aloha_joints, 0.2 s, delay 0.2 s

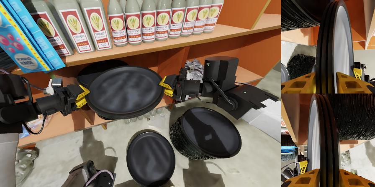R joints 30 83 82 -17 -37 72, 319 -6 598, 35 91 -24, 3 -27 -96, 21. L joints 33 53 81 -67 56 -42, 225 290 617, 82 -46 -35, 17 -39 91, 22. Camera -6 18 865, 70 17 -69, 15 -98 -8
[0.571, 0.917, 1.418, -1.167, 0.981, -0.738, 0.23, 0.526, 1.447, 1.439, -0.305, -0.646, 1.254, 0.23]

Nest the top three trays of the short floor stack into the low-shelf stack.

[0.666, 0.868, 1.343, -0.990, 1.077, -0.839, 0.17, 0.542, 1.636, 1.661, -0.195, -0.776, 1.280, 0.17]
